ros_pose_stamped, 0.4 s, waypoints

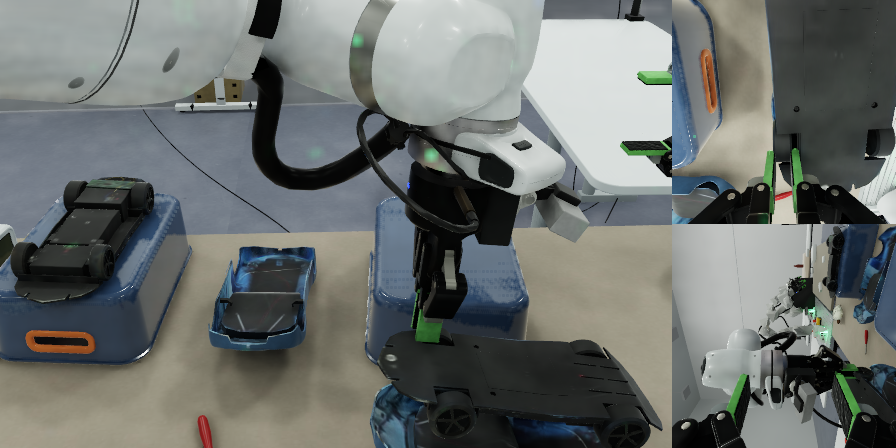R 569 -314 304, 2 100 0, 0 0 -100, 76. L 422 -76 148, -8 9 -99, -100 1 8, 17. Camera -85 34 571, 86 -3 -52, -4 -100 0
right_pose: {position: {x: 0.5695, y: -0.3137, z: 0.3039}, orientation: {x: -0.709, y: 0.008, z: -0.005, w: 0.705}}
right_gripper: {position: 0.0757}
left_pose: {position: {x: 0.4218, y: -0.0756, z: 0.1481}, orientation: {x: -0.700, y: 0.712, z: 0.059, w: 0.005}}
left_gripper: {position: 0.0171}

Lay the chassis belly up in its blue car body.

right_pose: {position: {x: 0.5695, y: -0.3136, z: 0.3040}, orientation: {x: -0.709, y: 0.009, z: -0.005, w: 0.706}}
right_gripper: {position: 0.0755}
left_pose: {position: {x: 0.4207, y: -0.0791, z: 0.1414}, orientation: {x: -0.684, y: 0.728, z: 0.039, w: 0.020}}
left_gripper: {position: 0.0000}
